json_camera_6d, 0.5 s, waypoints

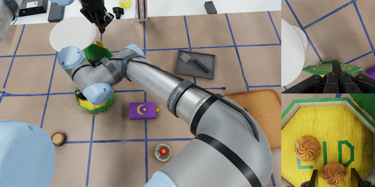R -192 17 819, 6 41 91, 95 -32 8, 54. L -147 -245 688, 5 41 91, 90 38 -22, 0. Camera 796, -5 -41 -91
{"right": {"position": [-0.192, 0.017, 0.819], "rotation": [-0.321, -0.855, 0.408, 0.945, -0.316, 0.081], "gripper": 0.054}, "left": {"position": [-0.147, -0.245, 0.688], "rotation": [0.438, -0.830, 0.346, 0.897, 0.381, -0.222], "gripper": 0.000}}

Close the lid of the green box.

{"right": {"position": [-0.177, -0.002, 0.769], "rotation": [-0.395, -0.838, 0.376, 0.918, -0.375, 0.130], "gripper": 0.030}, "left": {"position": [-0.147, -0.245, 0.688], "rotation": [0.438, -0.830, 0.346, 0.897, 0.381, -0.222], "gripper": 0.000}}
